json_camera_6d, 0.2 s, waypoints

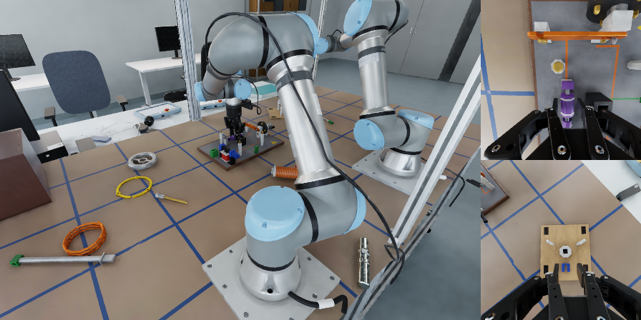R 315 -439 1451, -24 82 52, -3 -54 84, 35. L -29 -119 1190, 1 84 54, 64 40 -65, 38. Camera 579, -1 -84 -54
{"right": {"position": [0.315, -0.439, 1.451], "rotation": [-0.969, -0.193, -0.153, -0.025, -0.540, 0.841], "gripper": 0.035}, "left": {"position": [-0.029, -0.119, 1.190], "rotation": [0.765, -0.355, 0.537, 0.644, 0.403, -0.651], "gripper": 0.038}}

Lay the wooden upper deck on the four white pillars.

{"right": {"position": [0.315, -0.439, 1.451], "rotation": [-0.969, -0.193, -0.151, -0.024, -0.540, 0.841], "gripper": 0.035}, "left": {"position": [-0.029, -0.138, 1.178], "rotation": [0.765, -0.356, 0.537, 0.644, 0.404, -0.649], "gripper": 0.038}}
